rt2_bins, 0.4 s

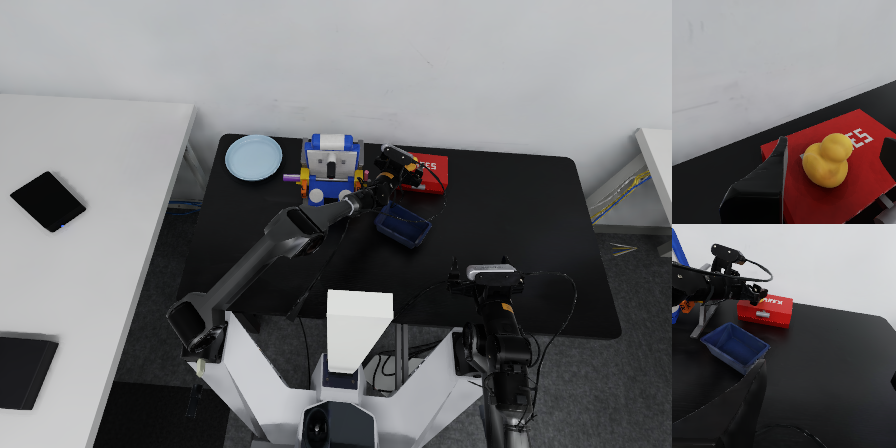R 170 -301 229, 94 -3 -34, 1 -99 14, 100. L 532 -181 111, 80 -50 -32, -53 -85 1, 81. Camera -150 14 988, 46 1 -89, 5 -100 2

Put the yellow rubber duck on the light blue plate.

0 128 128 128 128 128 128 0 136 125 109 128 128 126 60
